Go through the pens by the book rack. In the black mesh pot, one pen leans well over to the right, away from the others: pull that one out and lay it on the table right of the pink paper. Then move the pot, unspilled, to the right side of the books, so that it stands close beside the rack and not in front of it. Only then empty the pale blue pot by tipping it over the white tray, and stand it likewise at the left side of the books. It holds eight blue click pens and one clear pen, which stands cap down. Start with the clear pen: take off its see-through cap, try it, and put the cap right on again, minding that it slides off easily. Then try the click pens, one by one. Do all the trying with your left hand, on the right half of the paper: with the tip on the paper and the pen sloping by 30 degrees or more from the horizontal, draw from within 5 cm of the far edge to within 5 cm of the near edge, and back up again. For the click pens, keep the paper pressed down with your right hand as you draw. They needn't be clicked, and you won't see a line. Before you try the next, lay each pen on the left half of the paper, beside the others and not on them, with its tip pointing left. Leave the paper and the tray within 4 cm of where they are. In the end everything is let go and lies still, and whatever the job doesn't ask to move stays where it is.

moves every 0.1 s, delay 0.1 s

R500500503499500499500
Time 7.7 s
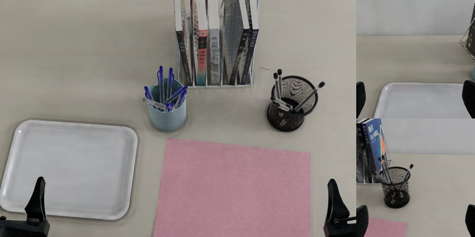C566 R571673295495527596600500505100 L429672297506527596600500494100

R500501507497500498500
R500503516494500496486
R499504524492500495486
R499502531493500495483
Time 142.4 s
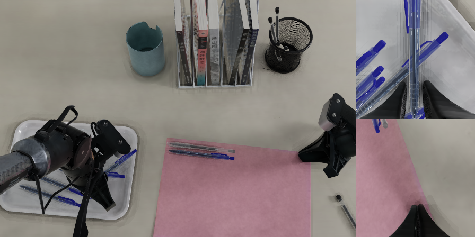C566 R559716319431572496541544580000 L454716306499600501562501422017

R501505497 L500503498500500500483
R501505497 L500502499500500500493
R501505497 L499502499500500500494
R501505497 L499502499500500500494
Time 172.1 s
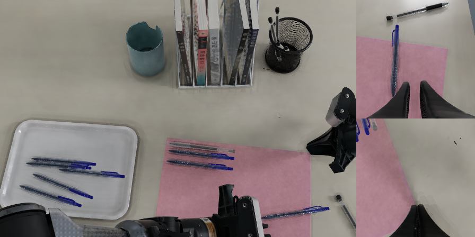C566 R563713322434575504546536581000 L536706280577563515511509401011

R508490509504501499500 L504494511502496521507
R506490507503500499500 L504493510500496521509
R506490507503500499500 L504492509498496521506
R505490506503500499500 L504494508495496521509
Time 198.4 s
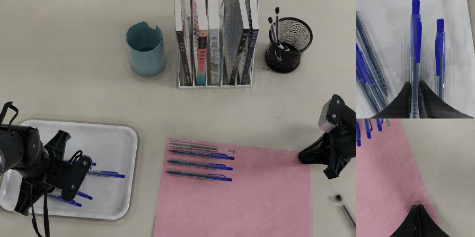C566 R559716318431572495541545580000 L436714306500600503461502408007

R502505500 L536480508514500497494
R502505500 L537485508515500496494
R502505500 L538488509515499494494
R502505499 L540488510515498492494
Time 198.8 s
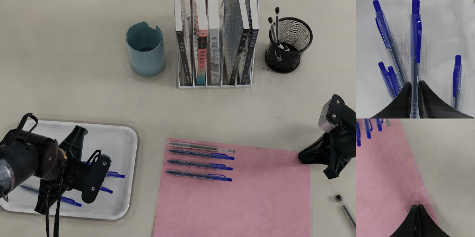C566 R559716318431572495541545580000 L447709308504599515461516409007

R502505500 L540488510514497491494
R502505500 L542488509513496489494
R502505500 L543489509512496487494
R502505499 L540489509511496487494
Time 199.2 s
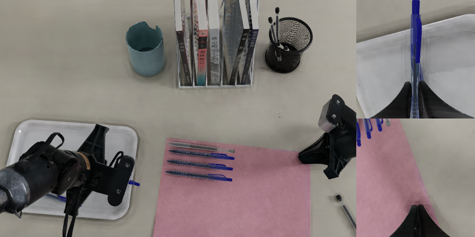C566 R559716318431572495541545580000 L460708311513595529467532411007

R502505499 L541489509509495486494
R502505500 L542490508507494485494
R502505500 L539491507506495486494
R502505499 L535490508505496486494
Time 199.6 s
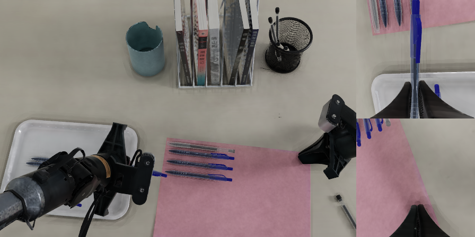C566 R559716318431572495541545580000 L472706312524590538477543412007

R502505500 L531489508504496488494
R502505500 L527489508503497489494
R502505500 L524489507502497490494
R502505499 L521490506502498492494
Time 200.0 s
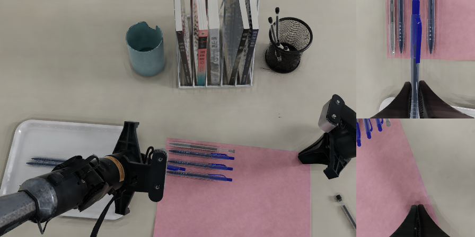C566 R559716318431572495541545580000 L482705314533584542488548413007

R502505499 L517491505502498493494
R502505500 L515491504502498494494
R502505500 L515491504502498494494
R502505500 L515491504501498494494
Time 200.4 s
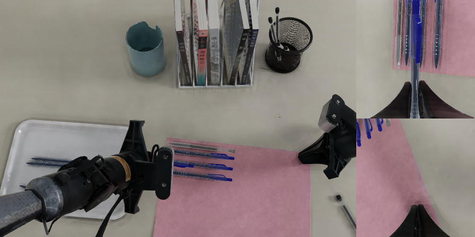C566 R559716318431572495541545580000 L485705315537582543492549413007

R502505499 L516491505502498494494
R502505500 L513491504502499494494
R502505500 L510491504502499496493
R502505499 L508491503501500497494
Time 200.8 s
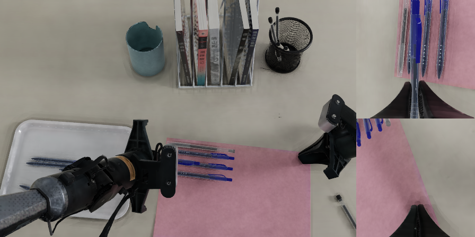C566 R559716318431572495541545580000 L488705315540581544496549413007

R502505500 L506493502
R502505500 L506493502
R502505500 L505493502
R502505500 L504494502
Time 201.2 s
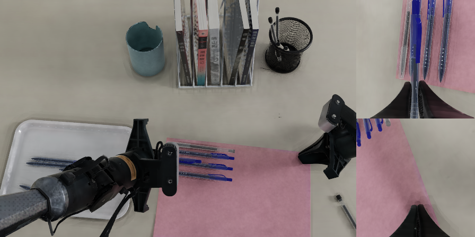C566 R559716318431572495541545580000 L489704315540580544499549413007

R502505499 L502496501
R502505500 L501497500
R502505500 L500498500
R502505499 L500498500
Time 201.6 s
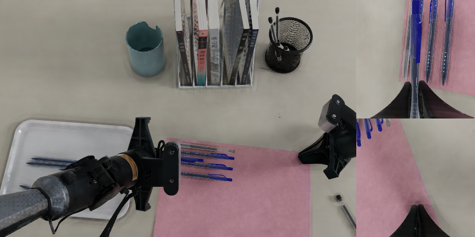C566 R559716318431572495541545580000 L490703316541579545498550413007

R502505499
R502505499
R502505500
R502505500
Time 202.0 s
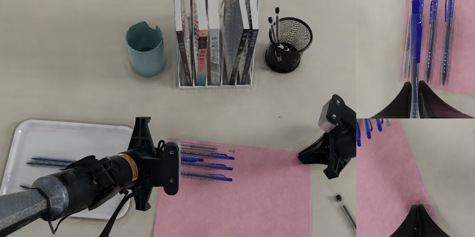C566 R559716318431572495541545580000 L490703316542579545498550413007

R502505500
R502505499
R502505500 L505500501500499497493
R502505500 L511499502500498495493
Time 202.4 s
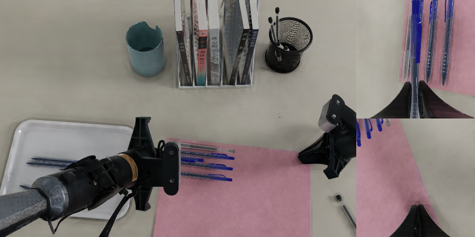C566 R559716318431572495541545580000 L490703316542579545498550413007

R502505500 L525498504499496488493
R502505499 L537497506498494483493
R502505499 L545497507496493478493
R502505500 L547496508495493476493
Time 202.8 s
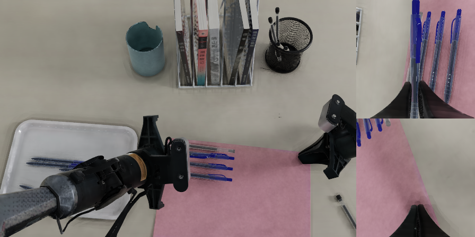C566 R559716318431572495541545580000 L496702317547576545505549413007

R502505500 L547496508493493476494
R502505500 L546496507492494476493
R502505499 L545496506491495476493
R502505499 L545496505491496476493
